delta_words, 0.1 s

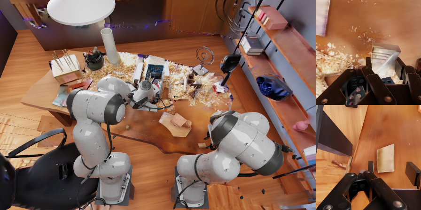R 360 1134 385, -41 91 -3, -7 0 100, 58. L -40 1102 680, 3 97 25, -100 1 9, 44. Camera 1188, 2 86 52, 100 -3 0

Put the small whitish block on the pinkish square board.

R right 0 open 1 L right 72 up 3 near 60 tipaway 1 close 40
